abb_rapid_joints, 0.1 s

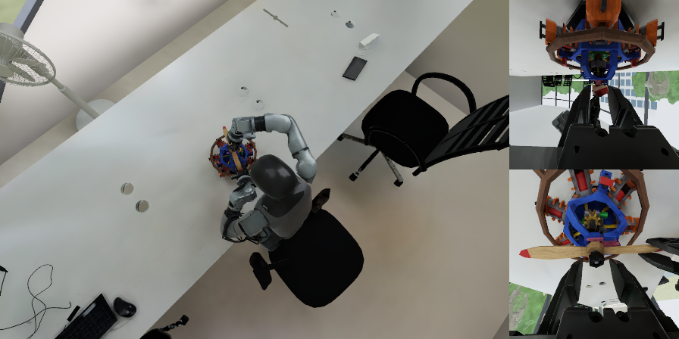R joints -122 -40 95 20 -101 -59 -36, 326 -29 174, 8 26 -96, -91 40 3, 38. L joints -32 31 -36 -51 97 -52 -77, 242 8 144, 80 -34 -50, 39 92 0, 22. Camera -76 196 1235, 23 -20 -95, -68 -74 -1
T_ROB_R: MoveAbsJ [-122.4,-40.3,94.9,19.7,-101.0,-59.3,-35.6], vmax, fine, tool0;
T_ROB_R: g_MoveTo 37.7;
T_ROB_L: MoveAbsJ [-32.2,30.8,-36.5,-50.9,97.3,-52.2,-77.4], vmax, fine, tool0;
T_ROB_L: g_MoveTo 22.5;

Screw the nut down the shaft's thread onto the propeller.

T_ROB_R: MoveAbsJ [-122.5,-40.3,95.2,19.5,-101.7,-59.0,-36.1], vmax, fine, tool0;
T_ROB_R: g_MoveTo 38.4;
T_ROB_L: g_MoveTo 0.0;
